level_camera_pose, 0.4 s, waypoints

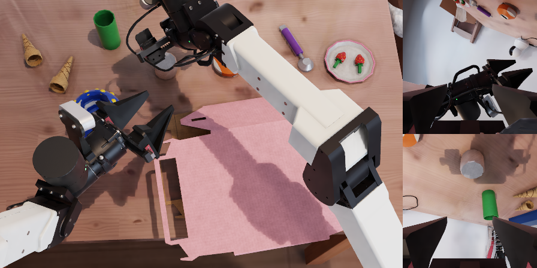R -65 744 519, -39 76 52, -80 0 -60, 68. L -72 688 340, 70 2 72, -64 46 61, 67. Camera 885, 0 92 39, 100 0 0
R484686380461576552420500440068 L482672335570502572436546561067

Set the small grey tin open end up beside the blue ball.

R482689380462578549421500438068 L482672335570502572436546561066
